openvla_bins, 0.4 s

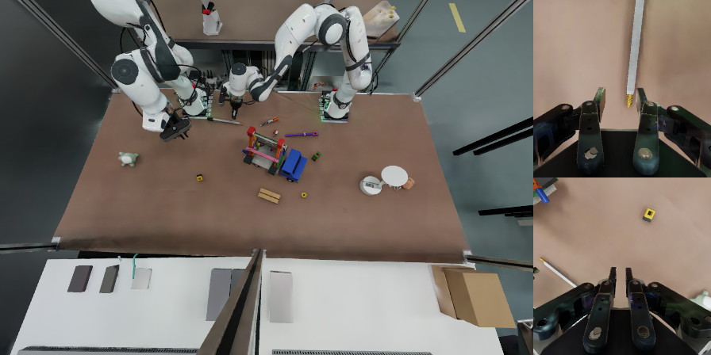R -390 -198 790, -2 26 96, -80 58 -18, 12. L -212 -415 1118, -25 28 93, 7 -95 30, 35. Camera 1053, 0 -31 -95

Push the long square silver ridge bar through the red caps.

128 128 128 128 128 128 37 99 117 146 125 129 141 107
